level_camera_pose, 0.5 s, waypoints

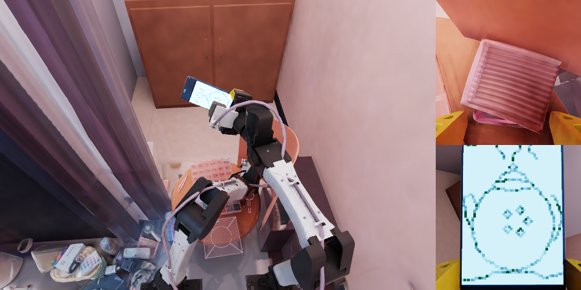R 25 463 555, -41 10 90, 38 -88 27, 75. L 105 870 524, 5 78 63, 99 5 -15, 65. Camera 894, -1 76 65, 100 2 0
R506616389459510590538412527075 L526718381505578563599505485065

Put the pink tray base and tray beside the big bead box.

R506616389459510590538412528034 L527718381506578563599505484060
